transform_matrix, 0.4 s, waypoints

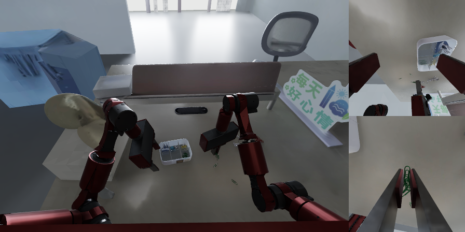R 519 -190 59, 0 0 -100, 42 -91 0, 10. L 448 72 127, 0 -34 -94, 100 1 0, 92. Base. Head 0 45. Camera 92 -5 717, 71 0 -71, -1 -100 -1
right matrix: 0.906 0.423 -0.004 0.519 0.423 -0.906 0.002 -0.190 -0.003 -0.004 -1.000 0.059; gripper: 0.010
left matrix: -0.005 1.000 0.000 0.448 0.940 0.005 -0.341 0.072 -0.341 -0.002 -0.940 0.127; gripper: 0.092
base: 0.000 0.000 0.000
head: 0.000 0.780

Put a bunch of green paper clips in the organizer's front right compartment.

right matrix: 0.999 0.039 -0.001 0.534 0.039 -0.999 0.014 -0.135 -0.001 -0.014 -1.000 0.063; gripper: 0.006
left matrix: -0.007 1.000 0.001 0.448 0.940 0.006 -0.341 0.072 -0.341 -0.002 -0.940 0.127; gripper: 0.091
base: 0.000 0.000 0.001
